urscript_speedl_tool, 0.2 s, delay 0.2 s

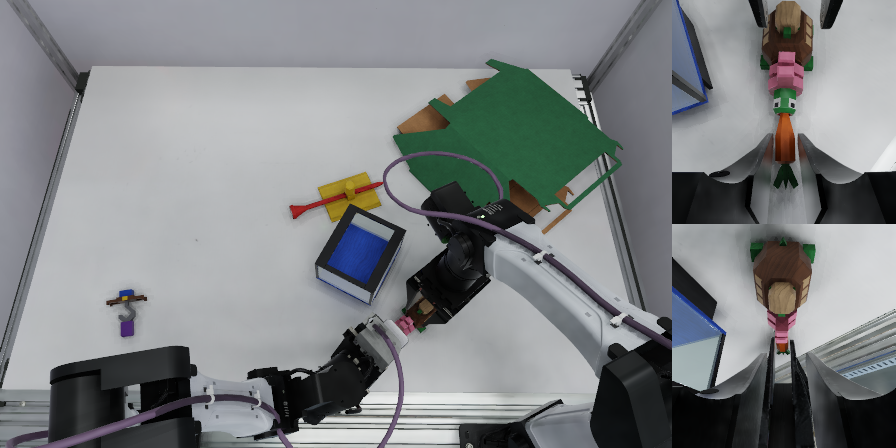R 143 771 201, -9 99 -8, 64 0 -77, 34. L 75 831 150, 68 43 59, 66 1 -75, 16. Camera 860, 0 91 42, 100 0 0

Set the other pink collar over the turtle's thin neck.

speedl(in_tool([0.032, 0.002, -0.009, -0.01, 0.69, -0.02]), a=5) # right
rq_move(155) # right
speedl(in_tool([0.000, 0.000, 0.000, 0.00, 0.00, 0.00]), a=5) # left
rq_move(255) # left
